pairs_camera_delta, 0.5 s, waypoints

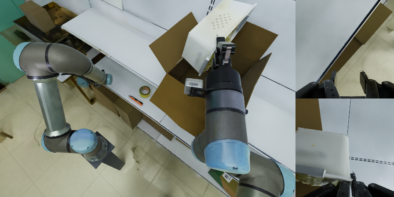R 200 -155 411, 17 -89 42, -16 -44 -88, 5. L -406 -128 1277, 4 38 93, 1 93 -38, 47. Camera 1172, 0 -49 -87

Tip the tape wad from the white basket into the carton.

R: position x=+1 y=-2 z=+0 rotation rx=+7.4 ry=-31.9 rz=+16.6 grip=-5 | L: position x=+0 y=+0 z=+0 grip=-1
